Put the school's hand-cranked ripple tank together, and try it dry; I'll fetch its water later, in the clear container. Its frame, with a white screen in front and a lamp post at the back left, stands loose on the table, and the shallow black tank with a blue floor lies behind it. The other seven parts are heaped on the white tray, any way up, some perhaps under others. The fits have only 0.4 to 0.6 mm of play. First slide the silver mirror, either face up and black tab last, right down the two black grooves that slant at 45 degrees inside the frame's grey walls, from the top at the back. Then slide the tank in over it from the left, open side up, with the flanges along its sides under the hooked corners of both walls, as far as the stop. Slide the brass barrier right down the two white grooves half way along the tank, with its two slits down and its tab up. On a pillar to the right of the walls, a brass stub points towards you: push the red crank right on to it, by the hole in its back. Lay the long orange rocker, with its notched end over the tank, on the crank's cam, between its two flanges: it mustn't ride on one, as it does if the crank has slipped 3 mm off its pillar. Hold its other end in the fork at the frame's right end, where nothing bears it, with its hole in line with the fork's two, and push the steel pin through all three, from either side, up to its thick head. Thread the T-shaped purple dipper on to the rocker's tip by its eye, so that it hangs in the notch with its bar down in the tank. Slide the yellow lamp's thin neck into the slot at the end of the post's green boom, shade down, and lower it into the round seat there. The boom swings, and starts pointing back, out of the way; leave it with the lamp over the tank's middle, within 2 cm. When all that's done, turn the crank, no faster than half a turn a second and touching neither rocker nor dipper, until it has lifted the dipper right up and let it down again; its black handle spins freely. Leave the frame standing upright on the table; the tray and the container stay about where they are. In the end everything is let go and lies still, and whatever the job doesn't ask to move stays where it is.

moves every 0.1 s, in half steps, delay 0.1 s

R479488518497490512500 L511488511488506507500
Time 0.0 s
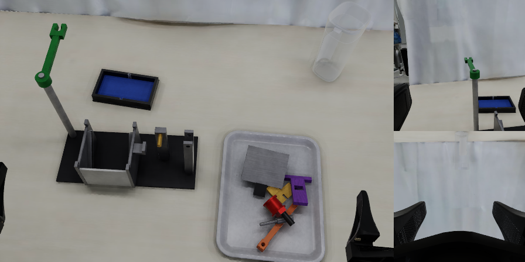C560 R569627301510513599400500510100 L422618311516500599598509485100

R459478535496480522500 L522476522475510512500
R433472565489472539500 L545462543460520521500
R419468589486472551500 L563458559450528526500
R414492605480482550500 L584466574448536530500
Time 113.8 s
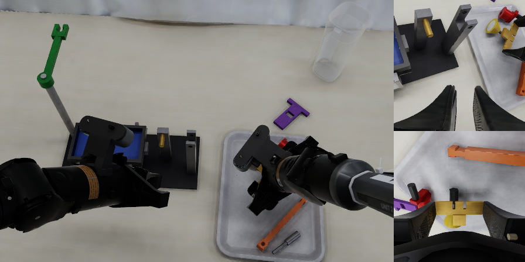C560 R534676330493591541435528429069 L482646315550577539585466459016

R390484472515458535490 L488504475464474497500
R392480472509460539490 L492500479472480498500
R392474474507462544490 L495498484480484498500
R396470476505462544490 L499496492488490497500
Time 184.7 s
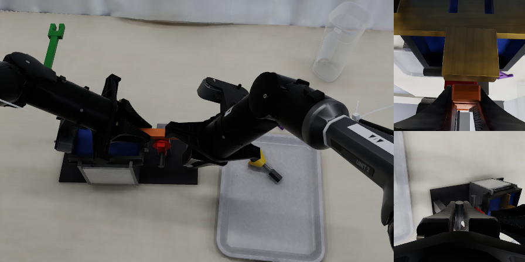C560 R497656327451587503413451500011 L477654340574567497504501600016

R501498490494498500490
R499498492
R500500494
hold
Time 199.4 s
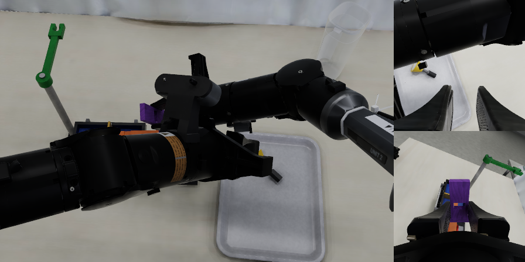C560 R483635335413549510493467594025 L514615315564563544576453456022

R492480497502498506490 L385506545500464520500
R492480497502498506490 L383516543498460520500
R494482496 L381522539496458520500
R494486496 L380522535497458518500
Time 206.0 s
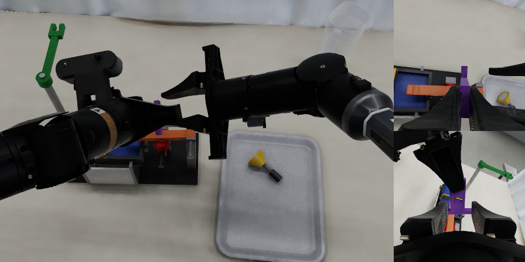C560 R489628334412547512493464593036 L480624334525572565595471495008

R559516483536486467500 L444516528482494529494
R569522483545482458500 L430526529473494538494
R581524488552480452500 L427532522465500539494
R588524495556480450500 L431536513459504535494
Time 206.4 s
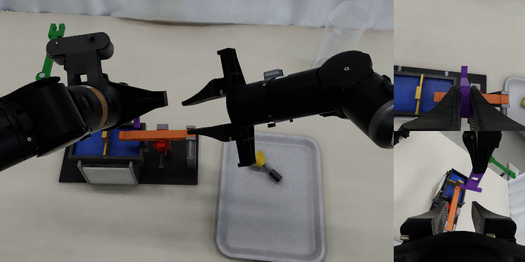C560 R498629331419558514478449583036 L471625339512580559599485501008

R590520499556480448500 L450558506458506525494
R592518501556480448500 L468580502459504517494
R594512503554480448500 L488588501469500508494
R597510505552478446500 L500584500478498504494
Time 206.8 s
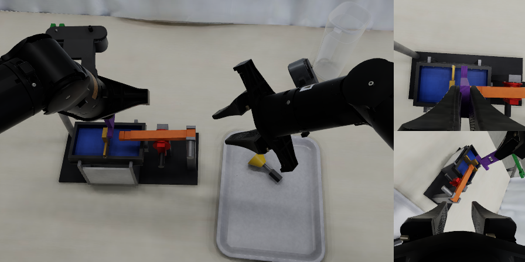C560 R511631329434572523452437561036 L463634341501592540600500500008

R597504507552478444500 L504566498488498501494
R599500506552476444500 L508554497
R599496506550476442500 L508542499
R599492508548476440500 L506536502
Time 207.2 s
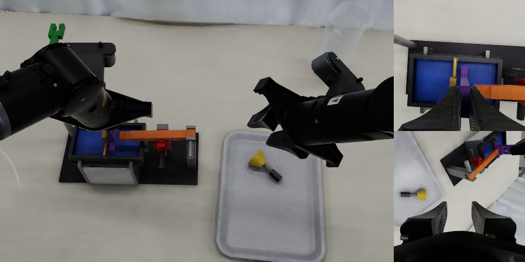C560 R526632328452580536427441535036 L463643340499594533600502500008

R597486509547476438500 L504528502
R597480509545476438500 L504524502
R597474507543476438500 L502518500
R595470505543476436500 L502514500
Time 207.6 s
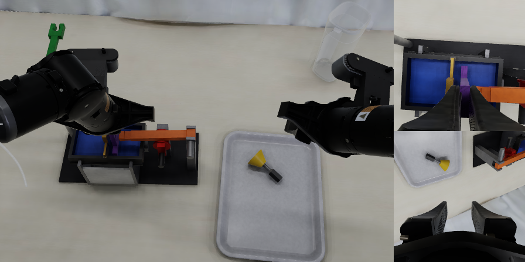C560 R541629328472582549408462510036 L463646341499594533600501500008

R583472506538478443500 L500512500
R571472505532482449500 L500512502
R553476506523488462500 L500512502
R541480507518492471500 L500512500
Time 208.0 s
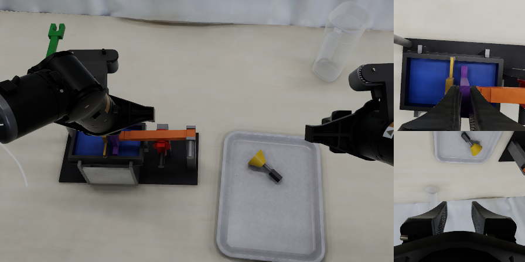C560 R553625327488578561401490492036 L463646341499594533600501500008

R525486508513496483500 L500510500
R515490509509498491500 L500504500
R509494509508500495500
R509494509506502498500
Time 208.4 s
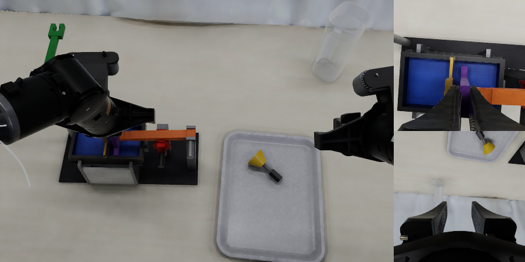C560 R556624327492576564401499489036 L463647341499594533600501501008

R509494507506502498500
R507494508506502500500
R507494508
R504496506
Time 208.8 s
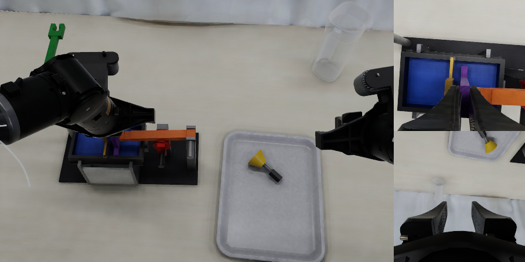C560 R556624328493575566401500489036 L463647341499594533600501501008

hold
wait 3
L502498498502500500494
L506496496506500500494
L506498496
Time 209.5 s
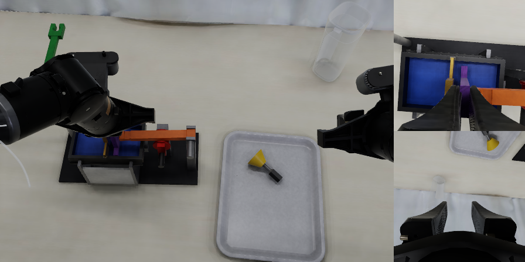C560 R557623328493574566401501489036 L463648341499594533600501501008

L506496496
L504494496
L504492496
L504492496
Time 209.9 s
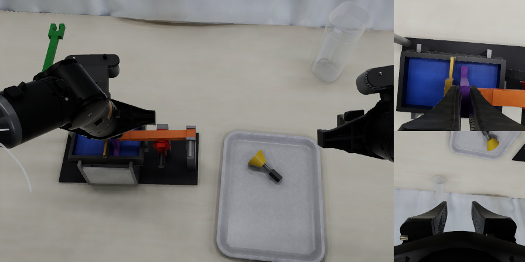C560 R557623328493574566401501489036 L463648340498594535600501502008

L504492496
L504494498
L502496500
hold
hold
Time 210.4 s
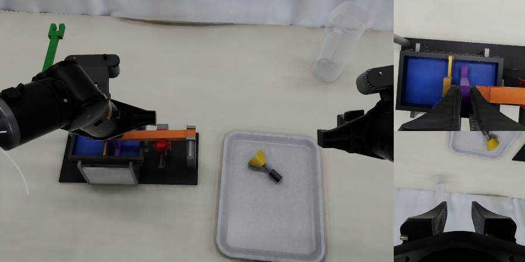C560 R557623328493574566401501489036 L464647340499594535600501501008

hold
hold
L500498498
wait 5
L502502498
L502502498500500502494
L504502500
L504502500
L506502500
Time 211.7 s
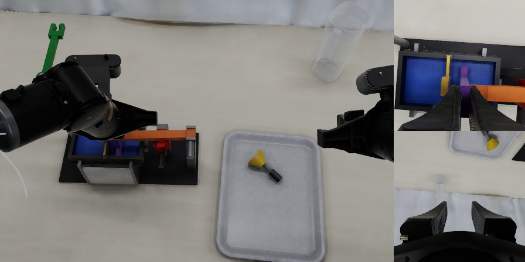C560 R557623328493574566401501489036 L465647340499593536600501501008

L508502499
L510502501
L512504501
L510504501
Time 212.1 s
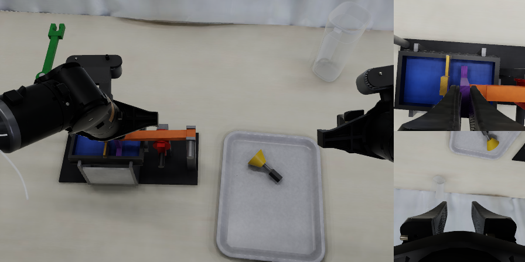C560 R557623328493574566401501489036 L465647340499593536600501501008

L510502501
L510502501
L510502501
L510502501
L506502502
